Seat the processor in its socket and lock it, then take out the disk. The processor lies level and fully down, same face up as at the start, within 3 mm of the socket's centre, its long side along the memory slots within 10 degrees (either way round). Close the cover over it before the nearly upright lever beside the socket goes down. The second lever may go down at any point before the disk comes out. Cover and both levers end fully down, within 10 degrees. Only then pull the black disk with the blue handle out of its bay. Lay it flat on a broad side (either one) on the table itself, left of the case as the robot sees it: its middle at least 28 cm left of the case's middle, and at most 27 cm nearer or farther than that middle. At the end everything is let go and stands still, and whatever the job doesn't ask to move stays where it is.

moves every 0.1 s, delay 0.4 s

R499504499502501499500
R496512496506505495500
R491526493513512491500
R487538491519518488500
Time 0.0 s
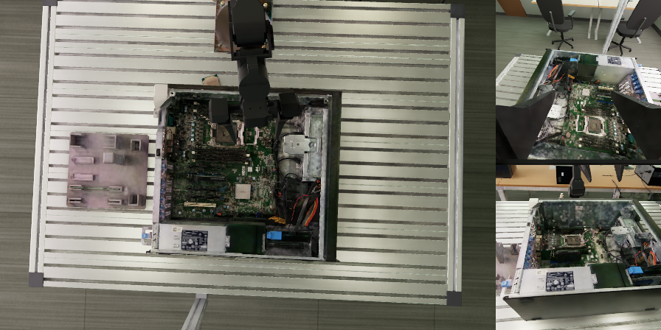C587 R504780273505564423400499493087

R485546492523522485500
R481552495526527484500
R480554499527530485500
R480554504528532486500
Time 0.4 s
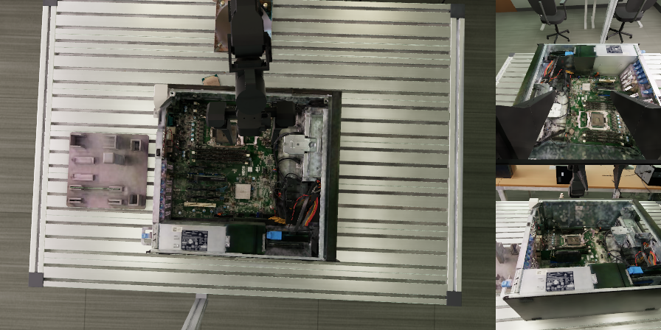C587 R501788272502573432400507504086

R481549508526532489500
R483542509524530492500
R486535510520526494500
R490526508515520496500
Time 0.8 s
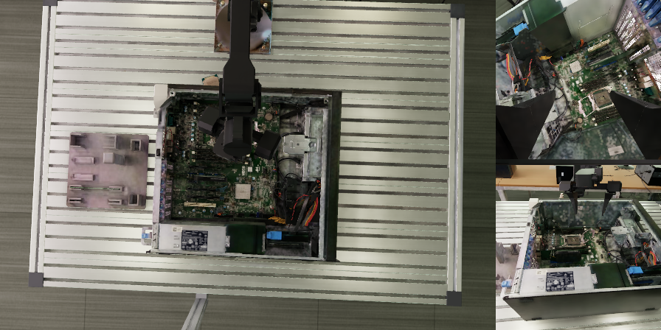C587 R494809271497593463413516547086

R494514505509512498500
R498504502503504499500
hold
hold
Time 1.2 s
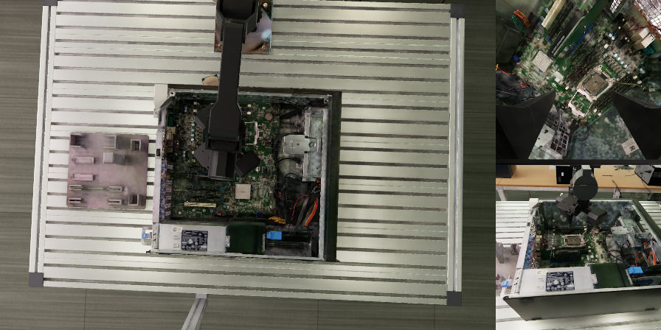C587 R487825275498600495440503580086

hold
hold
R501502499500500500482
R499504499500501500482
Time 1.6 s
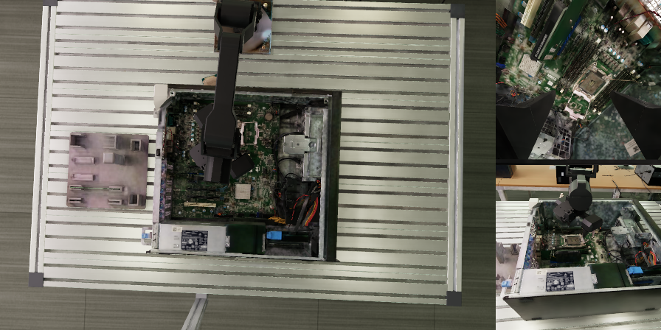C587 R486828277499600501446498584086

R499506500500500500474
R499507500500500500489
R499507500500500500472
R500506501500500500491
R500507501500500500472
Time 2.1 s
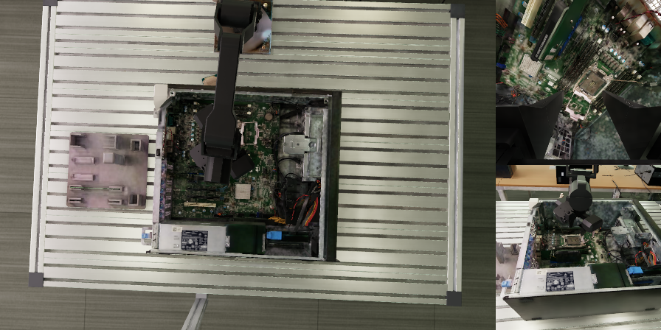C587 R486828276499600501446499584059

R499507501500500500490
R499508500500500500479
R499509500
R498512499
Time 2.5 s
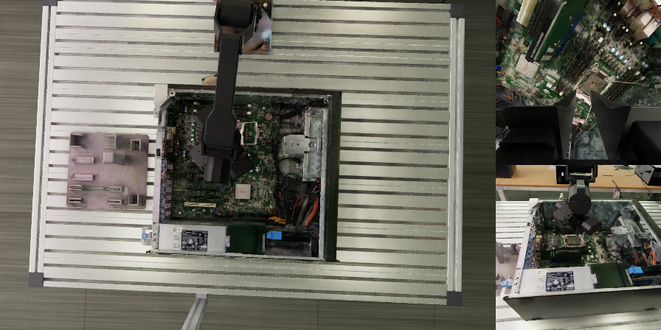C587 R486831276499600501446499584021

R497513499
R497513500
R499510500
R498509500
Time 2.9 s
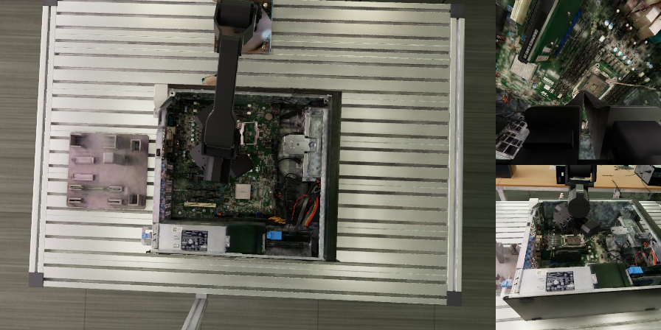C587 R486834276499600500446499584000

R497509500
R496509501
R496508501
R497507500
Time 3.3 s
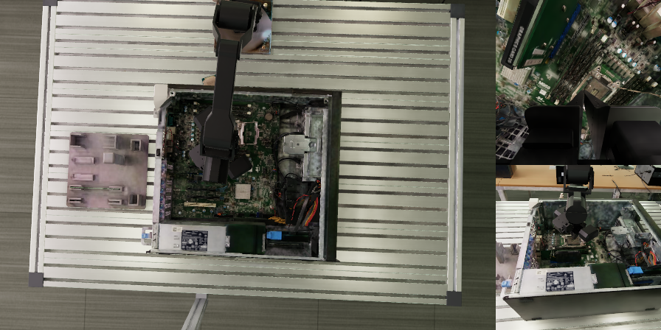C587 R485839276499600500446499584000

R497506500
R497506500
R497505501
R499504501
